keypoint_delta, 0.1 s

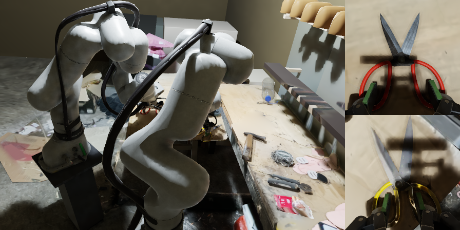R 156 827 1073, 18 97 16, 67 0 -74, 39. L -117 835 1269, 5 86 50, 100 -1 -9, 79. Camera 840, 0 56 83, 100 0 0

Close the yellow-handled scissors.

R500499498505501494496501505 L499493500485502501513500499
